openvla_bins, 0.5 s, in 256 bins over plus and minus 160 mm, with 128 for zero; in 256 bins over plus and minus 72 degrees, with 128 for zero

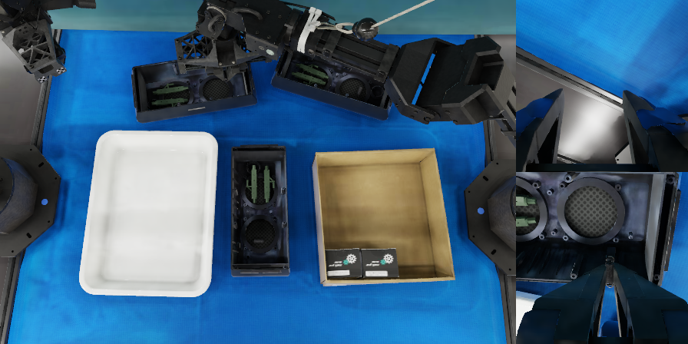R -58 -175 805, -6 24 97, 98 -15 10, 3. L -353 -191 780, 2 30 95, 49 83 -27, 40. Camera 823, -2 -29 -96

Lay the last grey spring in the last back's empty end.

123 125 129 128 127 128 0 128 128 128 128 128 128 146
